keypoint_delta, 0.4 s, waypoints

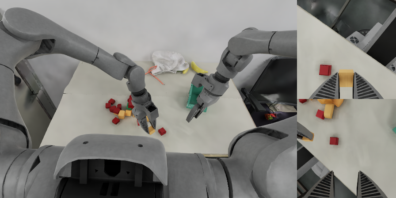R 232 653 483, -25 97 -8, 77 24 59, 51. L 32 731 463, 24 96 -13, -80 12 -59, 30. Camera 821, 2 74 67, 100 -3 0

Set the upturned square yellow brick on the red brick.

R490503502472483495477501494 L482497508549488506499494473
